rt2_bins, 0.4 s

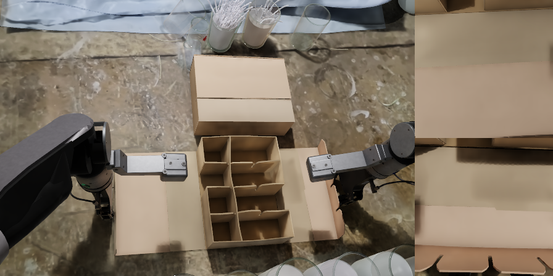R 403 -274 18, 1 11 -99, 100 -4 0, 43. L 422 204 13, 0 -11 -99, -100 4 0, 45. Camera 163 192 859, 40 -21 -89, -14 -97 17

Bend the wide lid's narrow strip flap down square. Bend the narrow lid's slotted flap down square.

0 128 128 127 128 128 128 101 128 128 128 128 128 128 94
